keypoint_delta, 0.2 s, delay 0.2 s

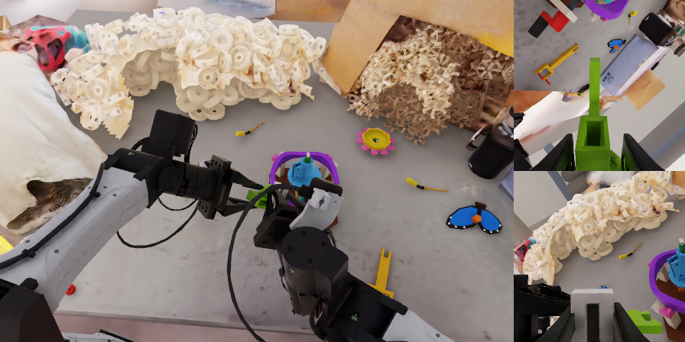R 37 476 328, -19 14 97, 86 49 10, 23. L -6 527 363, 86 50 10, 30 -67 68, 33. Camera 752, 0 78 62, 100 0 0

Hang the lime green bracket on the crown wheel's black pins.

R500500500520511502480489498 L484493498502496504500502498
